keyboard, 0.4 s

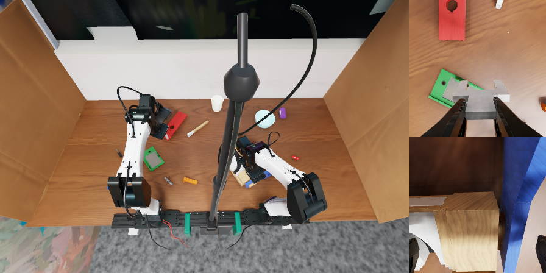R 232 908 386, 16 98 8, 47 0 -88, 90. L -192 747 511, 12 91 39, 90 7 -42, 19. Camera 995, 1 84 55, 100 -1 0

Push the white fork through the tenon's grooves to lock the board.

R> s1 L> a68 r5 s38 i1 q24 l2 x14
